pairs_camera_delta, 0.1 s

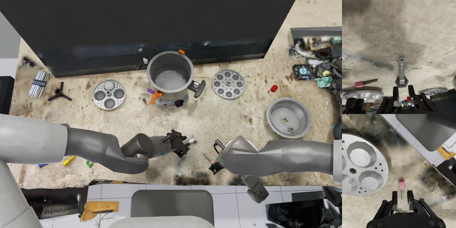R 150 160 795, -6 27 96, -72 66 -23, 19. L 49 94 823, 53 2 85, -46 -83 31, 19. Camera 849, 0 -34 -94

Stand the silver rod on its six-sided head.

R: position x=+0 y=+0 z=+0 rotation rx=-0.1 ry=+0.0 rz=+0.1 grip=-1 | L: position x=+3 y=+0 z=+6 rotation rx=-0.6 ry=+0.4 rz=+0.4 grip=+3
